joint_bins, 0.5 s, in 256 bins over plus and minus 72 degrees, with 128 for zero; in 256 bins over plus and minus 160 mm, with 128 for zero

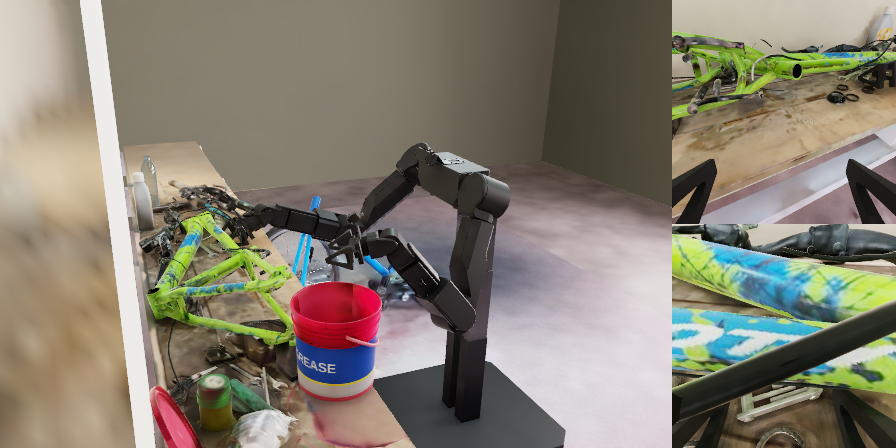R joints -50 8 1 -60 -13 10 47, 834 -226 22, 88 16 -45, 16 -99 -5, 78. L joints 24 -15 2 118 33 -10 -66, 600 188 112, 88 -40 -24, -41 -91 1, 99. Torso joints 80. Base. Camera 1135 1676 776, -33 -88 -34, -94 35 0

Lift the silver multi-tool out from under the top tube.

127 128 128 130 128 128 127 188 128 128 128 128 128 128 128 253 128 128 128 128
